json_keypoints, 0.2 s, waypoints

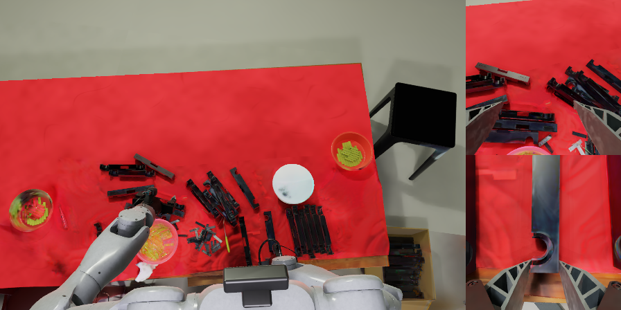R 151 -115 25, 24 1 -97, 7 -100 0, 29. L 375 281 223, 58 -19 -79, -27 -96 4, 83. Camera 49 30 1524, 34 0 -94, -6 -100 -1
{"right": {"points": [122.4, -116.5, 141.9, 149.8, -90.6, 25.4, 153.1, -139.2, 25.5]}, "left": {"points": [305.2, 304.7, 317.7, 360.9, 232.1, 224.7, 388.6, 330.8, 220.8]}}

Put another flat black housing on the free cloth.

{"right": {"points": [123.2, -114.4, 140.0, 151.5, -102.2, 23.6, 153.0, -122.2, 23.6]}}
